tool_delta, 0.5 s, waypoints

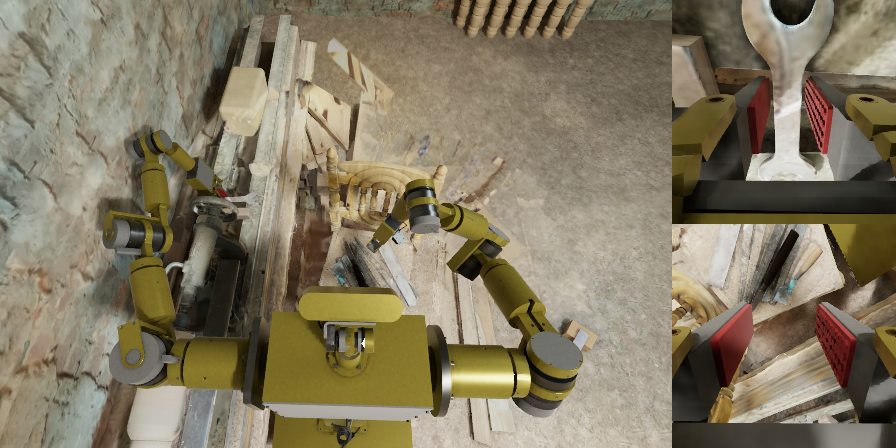R 119 1003 542, -17 97 15, -64 0 -76, 44. L -423 1152 810, 25 96 8, -5 -7 100, 25. Camera 1445, 0 86 52, 100 1 0

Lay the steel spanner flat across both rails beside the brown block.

R500500500500500500501 L499500500500500500517
